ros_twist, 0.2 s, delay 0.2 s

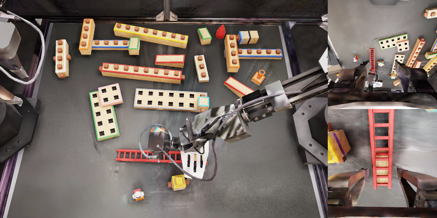R -80 -85 23, -1 -8 -100, 100 -5 0, 46. L -8 288 281, 0 -31 -95, 100 1 0, 49. Camera -254 2 729, 41 0 -91, 1 -100 0

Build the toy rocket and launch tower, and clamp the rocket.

right_twist: {linear: {x: 0.000, y: 0.000, z: 0.000}, angular: {x: 0.00, y: 0.00, z: 0.00}}
right_gripper: {position: 0.047}
left_twist: {linear: {x: 0.000, y: 0.000, z: 0.000}, angular: {x: 0.00, y: 0.00, z: 0.00}}
left_gripper: {position: 0.050}
